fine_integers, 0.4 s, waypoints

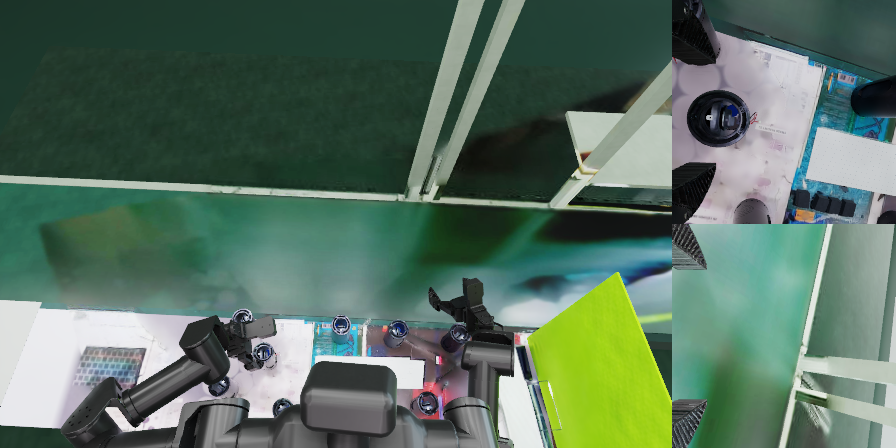R 477 -336 206, 79 22 -58, 29 -96 2, 105. L 271 253 183, 6 -26 -96, -97 -23 0, 86. Camera -4 28 1489, 48 -1 -88, 1 -100 1
47735,-33581,20587,-26640,-4056,-13830,10520,27143,25342,18342,23226,-18330,3113,8615

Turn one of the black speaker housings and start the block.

47735,-33581,20587,-26640,-4056,-13830,10520,26664,24714,18016,23545,-18083,3073,8595
